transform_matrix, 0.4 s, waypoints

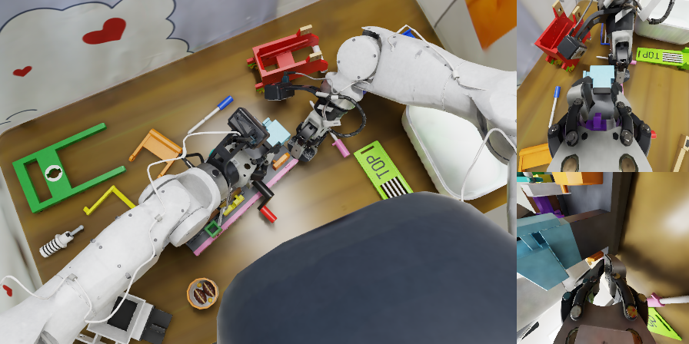R 377 -151 46, -32 69 -65, 22 -62 -76, 0. L 407 -96 119, 29 -82 -49, -94 -33 0, 32. Camera 179 25 1030, 20 -9 -98, -42 -91 0
right matrix: 0.923 0.216 -0.318 0.377 0.382 -0.617 0.688 -0.151 -0.048 -0.757 -0.652 0.046; gripper: 0.000
left matrix: 0.162 -0.944 0.289 0.407 -0.463 -0.331 -0.822 -0.096 0.872 0.000 -0.490 0.119; gripper: 0.032

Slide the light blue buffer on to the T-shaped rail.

right matrix: 0.923 0.215 -0.319 0.376 0.382 -0.619 0.687 -0.151 -0.049 -0.755 -0.653 0.044
left matrix: 0.160 -0.942 0.297 0.416 -0.461 -0.337 -0.821 -0.092 0.873 -0.006 -0.488 0.119; gripper: 0.000
